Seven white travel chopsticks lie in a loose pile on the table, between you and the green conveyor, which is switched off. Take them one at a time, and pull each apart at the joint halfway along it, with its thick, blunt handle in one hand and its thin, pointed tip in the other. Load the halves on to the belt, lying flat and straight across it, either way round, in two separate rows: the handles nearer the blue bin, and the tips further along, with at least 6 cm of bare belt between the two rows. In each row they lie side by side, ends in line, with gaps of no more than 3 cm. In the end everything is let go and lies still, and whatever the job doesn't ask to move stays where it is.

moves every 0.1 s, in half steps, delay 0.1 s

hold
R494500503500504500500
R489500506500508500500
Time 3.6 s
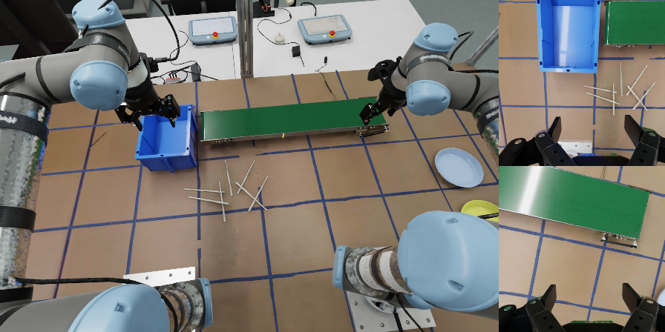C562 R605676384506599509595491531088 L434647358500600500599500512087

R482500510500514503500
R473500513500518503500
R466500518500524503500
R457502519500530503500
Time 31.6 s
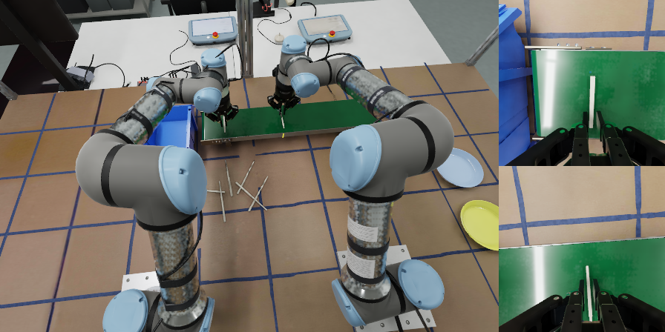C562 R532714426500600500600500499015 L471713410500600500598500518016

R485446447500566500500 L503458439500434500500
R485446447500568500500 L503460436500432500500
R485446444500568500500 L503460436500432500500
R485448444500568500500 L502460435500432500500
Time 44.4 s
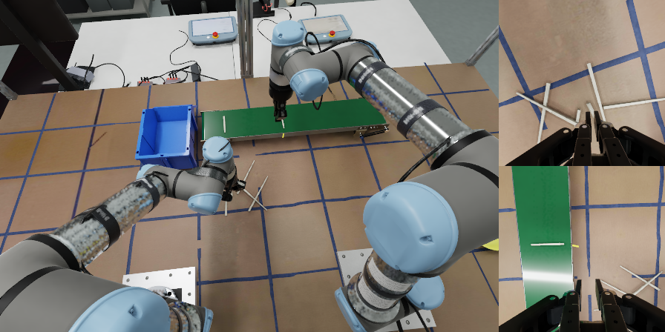C562 R523682393500600500509500400022 L478721339500600502402500522013

L488528472497482500500
L490526473497482500500
L493522479500486500500
L494520480500486500500
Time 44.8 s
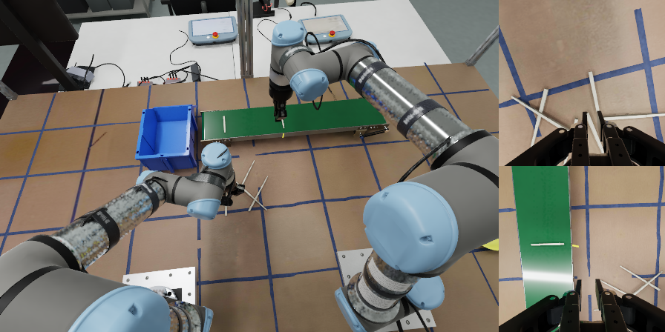C562 R523682393500600500509500400022 L477725336500600501401500514017

L494520483500488500500
L494518483500488500500
L493518485500490500500
L493516485500490500500
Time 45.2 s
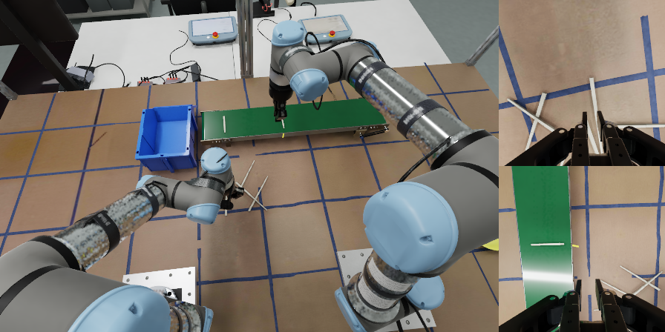C562 R523682393500600500509500400022 L476727333500600501400500509017

L494514486499492499500
L496514487499492499500
L496512490499492499500
L496510490500492500500
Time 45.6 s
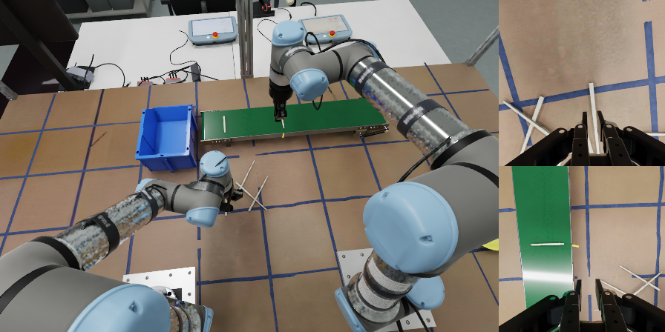C562 R523682393500600500509500400022 L475729332500600500400500505017

L497510492500494500500
L497508492
L497508492500496500500
L498508493
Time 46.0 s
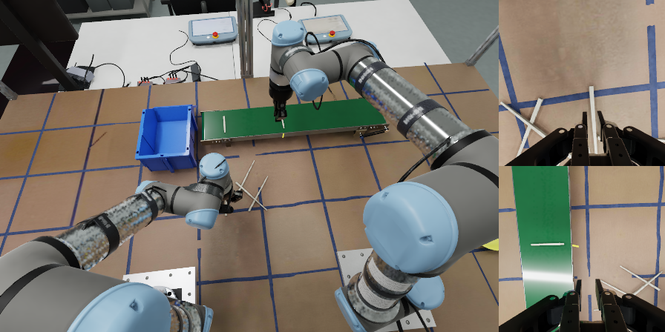C562 R523682393500600500509500400022 L475730331500600500400500503017

L497506494500496500500
L497506494
L497506494500496500500
L497506494500496500500
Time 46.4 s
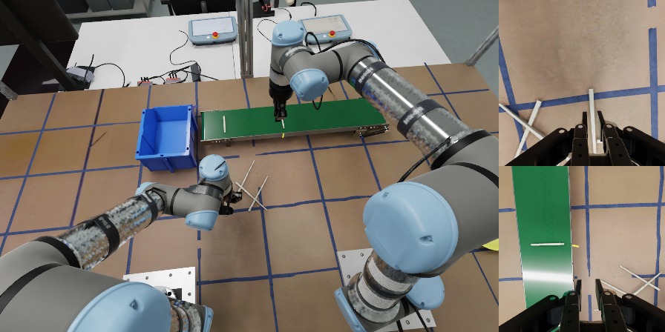C562 R523682393500600500509500400022 L474731330500600500400500501017

L497506494500494500500
L497506494
L499506496
L499506496500496500500
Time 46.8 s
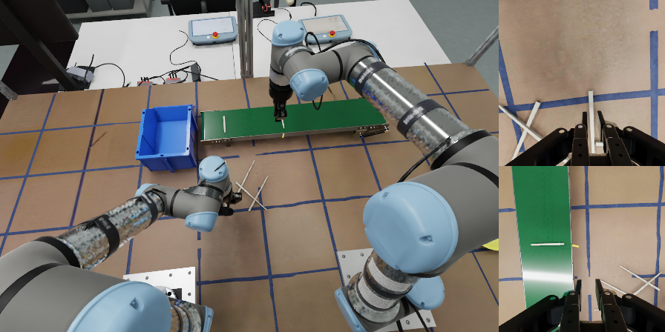C562 R523682393500600500509500400022 L474732329500600500400500500017

L499506496
L499504496
hold
hold
